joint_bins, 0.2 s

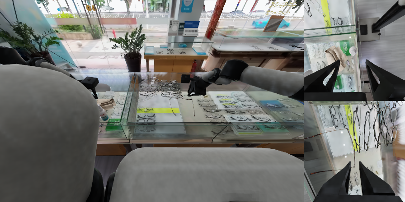R joints -45 69 -45 -131 14 48 -46, 495 -160 65, 30 29 -91, 95 -20 24, 22. L joints -52 108 -51 -120 23 -10 -71, 361 337 123, -2 -34 -94, -100 9 -1, 70. Torso joints 640. Base. Camera 62 61 439, 70 0 -71, 0 -100 0

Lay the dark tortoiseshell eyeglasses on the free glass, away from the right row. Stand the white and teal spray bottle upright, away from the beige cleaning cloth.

132 125 126 133 124 124 130 62 134 125 122 125 121 132 140 185 128 128 128 128
